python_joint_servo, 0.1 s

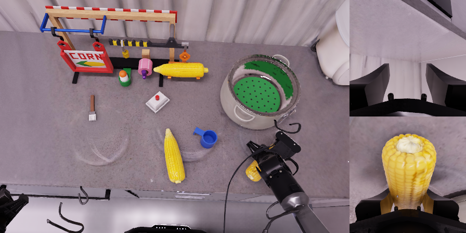R joints 12 88 -52 -32 47 77, 322 -321 40, 34 -34 -88, 71 70 0, 46. L joints 40 33 -36 0 43 1, 159 437 171, 62 53 -58, -64 77 1, 52. Camera 139 0 772, 40 -1 -91, 3 -100 2
right.servo_j([0.213, 1.529, -0.901, -0.563, 0.816, 1.338])
right.gripper.move(0.046)
left.servo_j([0.701, 0.581, -0.632, -0.007, 0.754, 0.023])
left.gripper.move(0.052)

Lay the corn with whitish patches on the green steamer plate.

right.servo_j([0.210, 1.467, -0.999, -0.530, 0.903, 1.263])
right.gripper.move(0.000)
